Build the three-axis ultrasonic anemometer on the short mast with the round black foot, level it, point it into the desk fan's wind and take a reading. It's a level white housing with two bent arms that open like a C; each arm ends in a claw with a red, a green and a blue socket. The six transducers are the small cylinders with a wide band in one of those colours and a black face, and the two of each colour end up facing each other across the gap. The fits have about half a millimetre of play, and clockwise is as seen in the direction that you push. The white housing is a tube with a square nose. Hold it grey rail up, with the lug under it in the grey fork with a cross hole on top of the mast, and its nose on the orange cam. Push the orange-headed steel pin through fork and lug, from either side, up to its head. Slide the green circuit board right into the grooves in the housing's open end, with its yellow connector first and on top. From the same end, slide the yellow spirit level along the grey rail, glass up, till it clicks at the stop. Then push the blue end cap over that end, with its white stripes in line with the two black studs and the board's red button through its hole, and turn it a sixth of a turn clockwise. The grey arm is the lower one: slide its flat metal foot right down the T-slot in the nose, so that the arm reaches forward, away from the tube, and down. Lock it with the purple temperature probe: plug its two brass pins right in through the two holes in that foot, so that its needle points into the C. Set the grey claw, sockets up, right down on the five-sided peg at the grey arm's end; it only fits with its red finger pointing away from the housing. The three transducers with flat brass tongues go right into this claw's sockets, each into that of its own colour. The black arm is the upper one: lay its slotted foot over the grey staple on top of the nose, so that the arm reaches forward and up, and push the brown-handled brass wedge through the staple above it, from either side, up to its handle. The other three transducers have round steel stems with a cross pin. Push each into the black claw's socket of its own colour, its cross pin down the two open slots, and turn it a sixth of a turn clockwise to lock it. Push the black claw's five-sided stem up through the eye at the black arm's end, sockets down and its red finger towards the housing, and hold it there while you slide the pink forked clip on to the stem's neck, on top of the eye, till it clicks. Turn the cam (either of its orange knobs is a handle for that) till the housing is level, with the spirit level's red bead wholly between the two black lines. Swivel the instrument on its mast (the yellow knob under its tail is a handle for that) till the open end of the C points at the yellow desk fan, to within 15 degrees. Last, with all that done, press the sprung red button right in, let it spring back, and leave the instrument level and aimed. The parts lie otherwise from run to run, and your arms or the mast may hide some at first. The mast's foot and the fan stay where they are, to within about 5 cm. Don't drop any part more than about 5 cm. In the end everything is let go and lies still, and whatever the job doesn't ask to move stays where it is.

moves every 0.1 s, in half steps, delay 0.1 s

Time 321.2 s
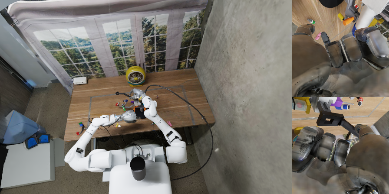C557 R461784438434575502487491401010e551788343 L478810394532590530577457547018e376772307

R504506498
R504504498
R502502500
R502502502
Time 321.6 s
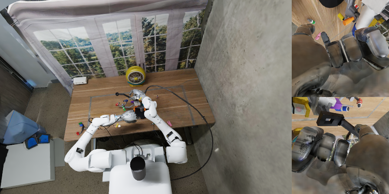C557 R460785438434575502487491401010e551788342 L478810394532590530577457547018e376772307

R502502504
R502502504
R504502502
R504502500
hold
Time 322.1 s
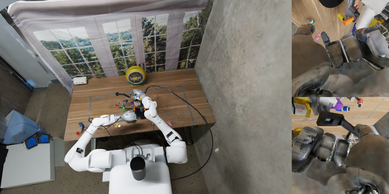C557 R461785438434575502487491401010e551788342 L478810394532590530577457547018e376772307

R502502498
R502502500
R500504500
R502506502
R502506504
R504506502
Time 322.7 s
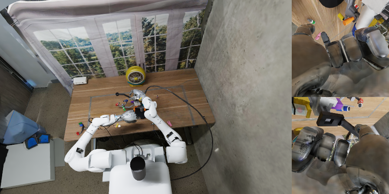C557 R461786438434575502487492401010e551789342 L478810394532590530577457547018e376772307

R506506500
R506512500
R504516500
R504516500
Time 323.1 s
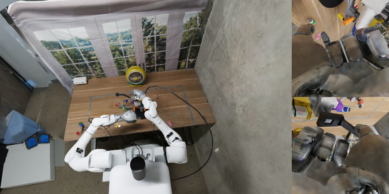C557 R461787438434575502487492401010e551789341 L478810394532590530577457547018e376772307

R504516500
R504518500
R504516500
R504512500
